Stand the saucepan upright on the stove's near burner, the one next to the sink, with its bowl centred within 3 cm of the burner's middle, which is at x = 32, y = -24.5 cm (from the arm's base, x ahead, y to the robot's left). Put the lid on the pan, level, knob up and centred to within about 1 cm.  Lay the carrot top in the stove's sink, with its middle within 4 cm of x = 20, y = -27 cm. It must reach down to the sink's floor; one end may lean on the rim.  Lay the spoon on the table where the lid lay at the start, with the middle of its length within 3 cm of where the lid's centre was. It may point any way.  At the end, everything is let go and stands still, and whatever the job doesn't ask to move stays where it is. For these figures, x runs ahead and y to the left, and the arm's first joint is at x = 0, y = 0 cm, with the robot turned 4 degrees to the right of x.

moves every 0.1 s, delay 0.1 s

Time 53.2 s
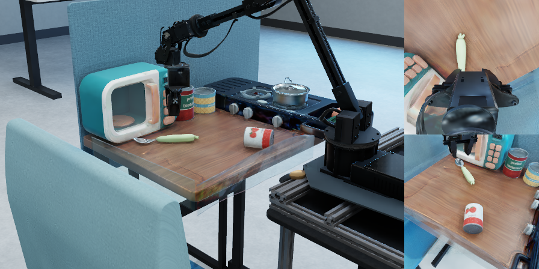C522 R484594525499600499484501599033

done
